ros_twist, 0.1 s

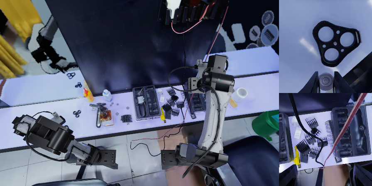R 277 -273 298, 45 1 -89, 2 -100 0, 67. L 125 459 36, 14 -14 -98, -60 -80 3, 19. Camera -110 -19 984, 46 1 -89, 0 -100 -1

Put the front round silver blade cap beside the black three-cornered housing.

right_twist: {linear: {x: 0.000, y: 0.000, z: 0.000}, angular: {x: 0.00, y: 0.00, z: 0.00}}
right_gripper: {position: 0.060}
left_twist: {linear: {x: 0.003, y: 0.011, z: -0.030}, angular: {x: -0.02, y: -0.02, z: -0.07}}
left_gripper: {position: 0.015}
